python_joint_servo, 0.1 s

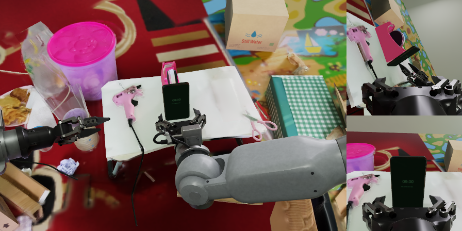R joints 3 72 -78 82 90 17 66, 638 -15 67, 91 -1 -42, 0 -100 4, 96. L joints -7 -34 74 -62 -113 27 53, 570 189 144, 32 -90 -31, -33 -41 85, 96. Camera 175 74 689, 58 -10 -81, -16 -99 0
right.servo_j([0.060, 1.262, -1.368, 1.425, 1.565, 0.302, 1.143])
right.gripper.move(0.096)
left.servo_j([-0.124, -0.599, 1.288, -1.083, -1.964, 0.463, 0.931])
left.gripper.move(0.096)

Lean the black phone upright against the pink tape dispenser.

right.servo_j([0.042, 1.220, -1.348, 1.537, 1.507, 0.289, 1.228])
right.gripper.move(0.097)
